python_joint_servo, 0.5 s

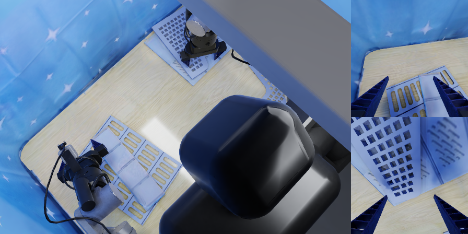R joints -43 -47 27 -67 -57 87 -48, 397 -345 47, 0 1 -100, -49 -87 0, 103. L joints 2 8 0 -118 14 55 96, 441 203 111, 79 -16 -59, -18 -98 3, 103. Camera 89 97 1156, 19 -19 -96, -70 -71 0
right.servo_j([-0.752, -0.816, 0.475, -1.165, -1.001, 1.517, -0.830])
right.gripper.move(0.103)
left.servo_j([0.042, 0.135, -0.008, -2.061, 0.250, 0.951, 1.681])
left.gripper.move(0.103)

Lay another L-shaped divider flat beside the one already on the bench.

right.servo_j([-0.806, -0.772, 0.539, -1.106, -0.994, 1.492, -1.007])
